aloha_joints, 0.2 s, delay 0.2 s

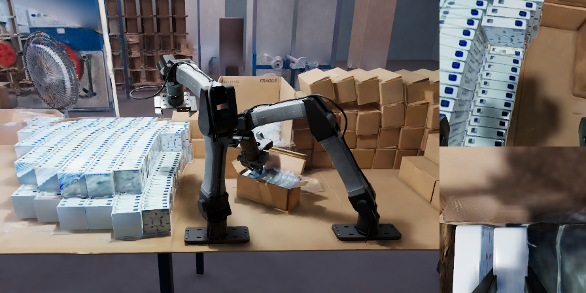R joints 61 123 105 -77 30 101, 264 76 104, 41 -30 -86, -61 -79 -2, 19. L joints 30 84 96 -65 14 17, 333 377 304, 63 8 -77, 13 -99 0, 98. Camera -912 252 664, 93 -3 -37, -3 -100 0
[0.516, 1.459, 1.671, -1.137, 0.241, 0.299, 1.00, 1.073, 2.152, 1.840, -1.339, 0.525, 1.759, 0.20]

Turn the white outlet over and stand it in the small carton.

[0.516, 1.459, 1.671, -1.137, 0.241, 0.299, 1.00, 1.065, 2.181, 1.816, -1.283, 0.483, 1.745, 0.00]
